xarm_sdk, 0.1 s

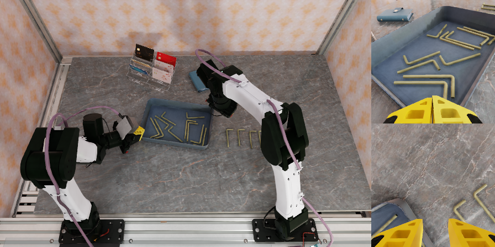R 402 -134 95, 23 -21 -95, -63 -78 2, 24. L 336 169 55, 48 -80 -36, -87 -49 -6, 0. Camera -149 9 952, 50 0 -87, -1 -100 0
right.set_servo_cartesian([401.5, -133.9, 95.3, 178.9, -17.9, -38.4])
right.set_gripper_position(219)
left.set_servo_cartesian([335.8, 168.8, 55.4, -170.8, -68.7, -69.3])
left.set_gripper_position(0)

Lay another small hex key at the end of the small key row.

right.set_servo_cartesian([432.0, -45.4, 107.4, 182.0, -23.2, -10.9])
right.set_gripper_position(226)
left.set_servo_cartesian([327.2, 172.6, 37.1, -181.0, -65.5, -58.3])
